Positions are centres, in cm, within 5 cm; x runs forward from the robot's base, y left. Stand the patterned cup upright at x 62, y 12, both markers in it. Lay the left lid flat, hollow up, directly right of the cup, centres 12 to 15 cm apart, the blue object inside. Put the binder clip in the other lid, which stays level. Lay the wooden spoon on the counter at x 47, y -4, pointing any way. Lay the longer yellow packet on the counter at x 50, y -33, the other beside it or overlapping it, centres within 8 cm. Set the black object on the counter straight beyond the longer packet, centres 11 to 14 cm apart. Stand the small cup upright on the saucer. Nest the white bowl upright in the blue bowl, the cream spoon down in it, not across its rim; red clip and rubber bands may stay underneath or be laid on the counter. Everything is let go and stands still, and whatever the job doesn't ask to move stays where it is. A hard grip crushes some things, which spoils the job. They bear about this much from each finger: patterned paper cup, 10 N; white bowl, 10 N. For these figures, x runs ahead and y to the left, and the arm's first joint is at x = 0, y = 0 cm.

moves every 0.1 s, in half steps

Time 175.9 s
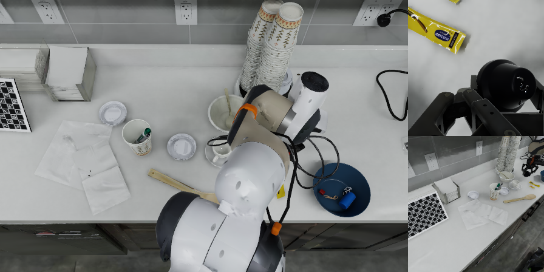C562 R563756375496600498447499585058e507649280

R497532528503482492490
R501532523503488492490
R503528520503492492490
R504526518503494492490
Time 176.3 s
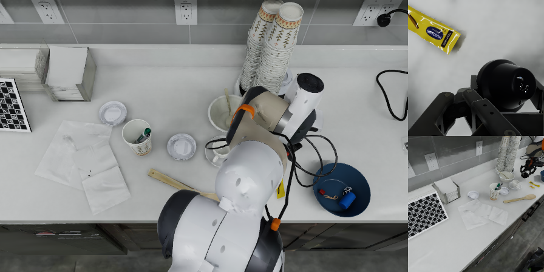C562 R562760377496600498442499582058e507651281

R505524516503496492490
R507520515503496492490
R505518514503496492490
R505518514503496492490
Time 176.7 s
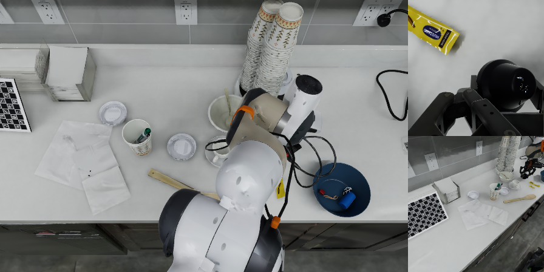C562 R562762377496600497442500581058e508653282

R505516514503498492490
R505518514503498492490
R505514514503498492490
R505510514505498494490
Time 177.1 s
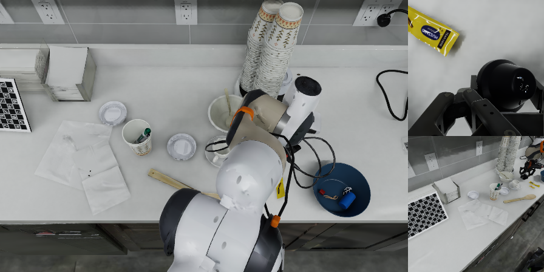C562 R562764377496600497442500581058e508653283

R505506514505498494490
R504504515505498494490
R503504512505498494490
R503504512505498494490
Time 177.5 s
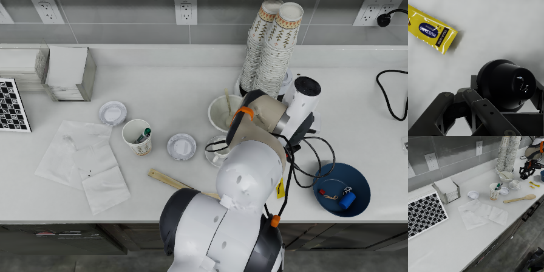C562 R563764378497600498442500581058e508653283

R503506510502498494517
R500506503501498496517
R500504500500500497517
R500502497500500497512
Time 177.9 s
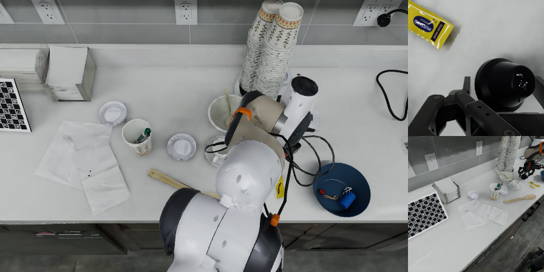C562 R563765379499600499440500580074e508654283

R498500496
R498500496
R496500495
R497498498
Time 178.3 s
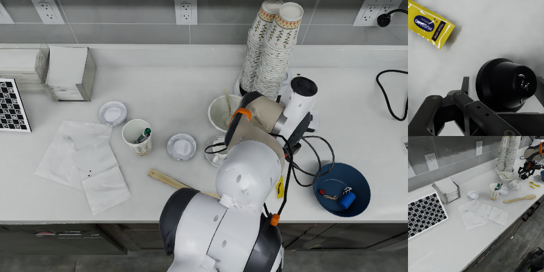C562 R563765379500600499440500580075e508654283

R497498498
R497496498
R500496497
R500496497
R501496496
R501496496
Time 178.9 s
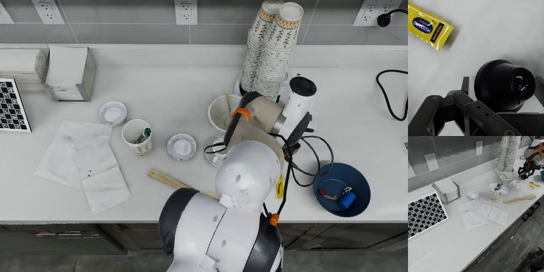C562 R563765379500600499441501581075e508654283

R501496496
hold
hold
hold
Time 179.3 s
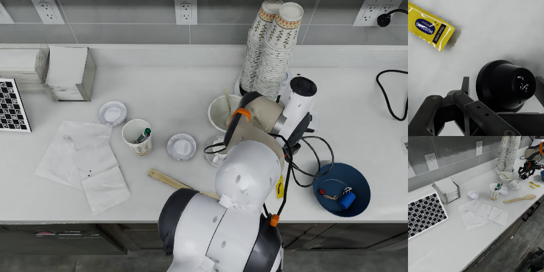C562 R563765379500600499441501581075e507653283

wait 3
R500474503
R500448503
R506412495
R511388485497500500500
R521390468493498500460
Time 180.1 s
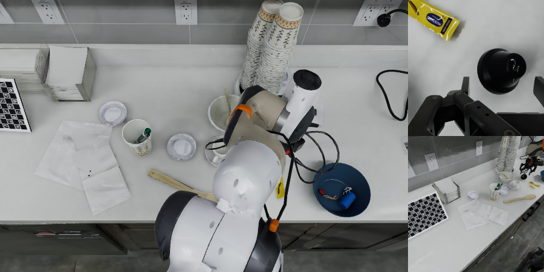C562 R565754378502600501441500581074e506649280

R531404458490496497460
R541434448487496498463
R546458444487494498473
R553478442487492498483
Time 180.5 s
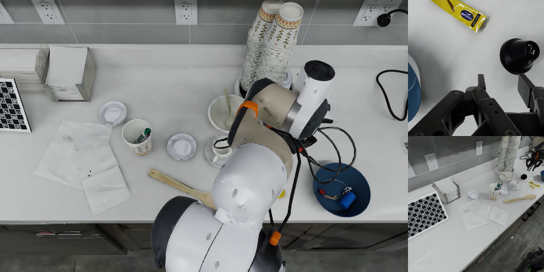C562 R571743372505600497441506580039e506645276

R555488439487490498493
R556494434487490498500
R554496433487490498500
R552498432488492499500
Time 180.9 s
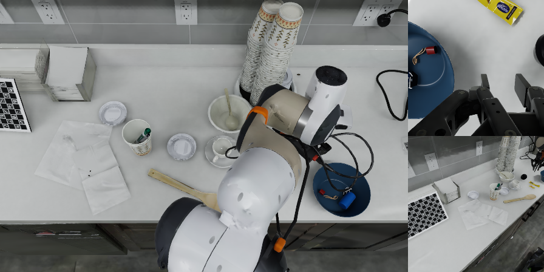C562 R581742363510599492439512578035e507644274

R551498433488492499500
R551498433490492500500
R553500435491490498500
R554502436491490498500
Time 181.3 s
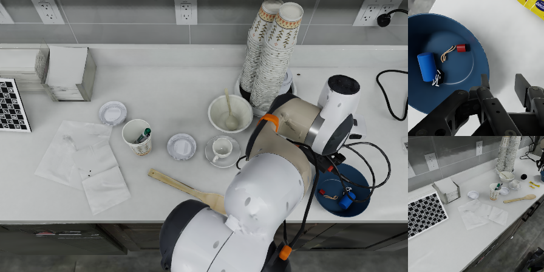C562 R590742354512598487438518576035e509643272

R555504439490490497500
R555506441492490497500
R557506443492490497500
R557508445494490495500
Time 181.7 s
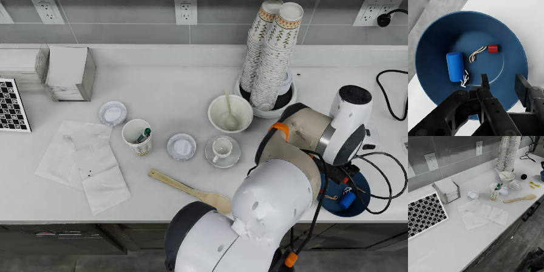C562 R598743344515597483437523574035e511642271

R554508450494490495500
R542506464495492496500
R534506470496492499500
R529504477497492500500
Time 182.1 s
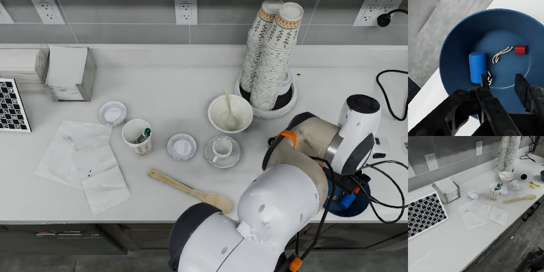C562 R604744338518596480436527572035e512642270

R527504480498492499500
R525504483498494499500
R522504487498494499500
R520504490500494500500
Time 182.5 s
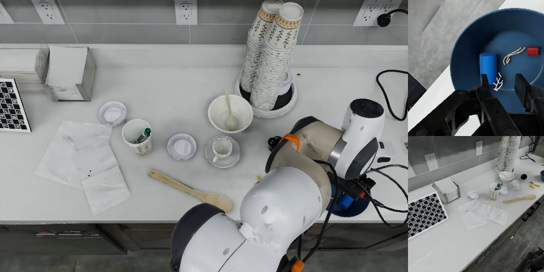C562 R607745335519596479436529571035e512642270

R520504490500494500500
R521504488499494502500
R520504490497494500500
R516504495499494502500
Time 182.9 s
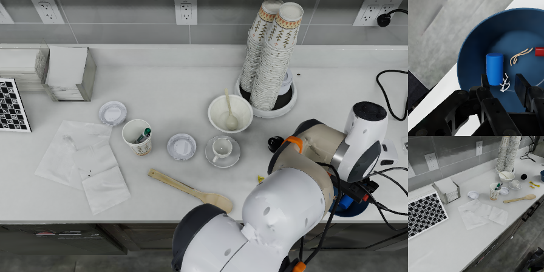C562 R609745333520596478436530571035e513642269

R510504500
R508504503
R508504503
R508504503
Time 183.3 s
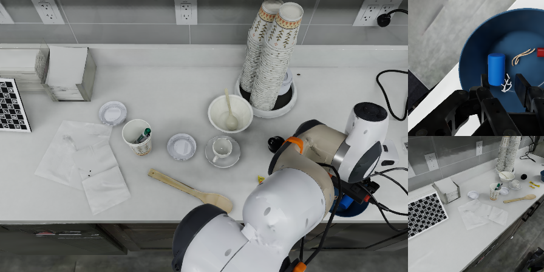C562 R609745332520595478435530570035e513642269

R508504503
R506504505
R504504508
R502502507
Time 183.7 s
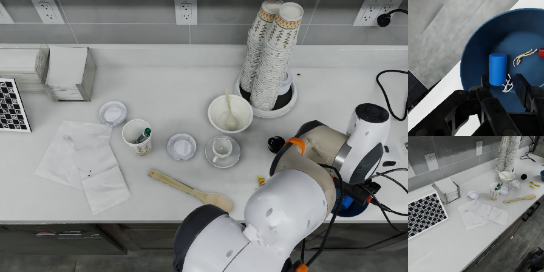C562 R610745332520596478434529569035e514642269

R502502507
R504500505
R504500505
hold
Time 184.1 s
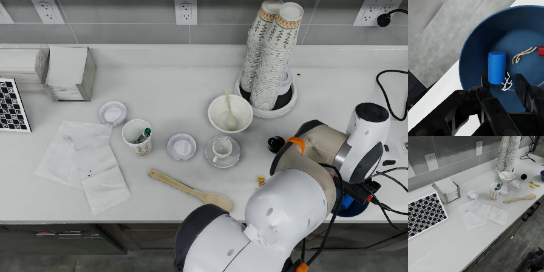C562 R610745333520596479434529569035e514643269

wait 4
R497500498
R497500498
R497500498
R497500498
R497500498
R497500498
R497500498
R497500498
R497520498500498500500
R500542497
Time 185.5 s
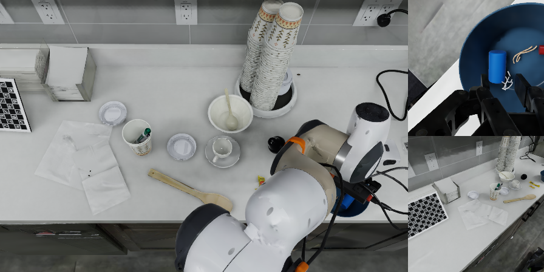C562 R611746333520596478434529569035e514644270

R502564497500494500500
R506574499501494498500
R509564502504494498500
R510554500504494498500
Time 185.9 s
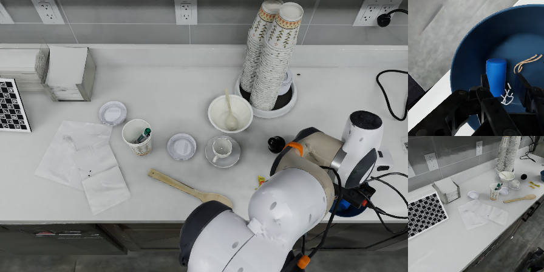C562 R611755332520595477433530568035e516646272

R512542501504496498500
R510534500504496498500
R509530502504496498500
R509528502504496498500
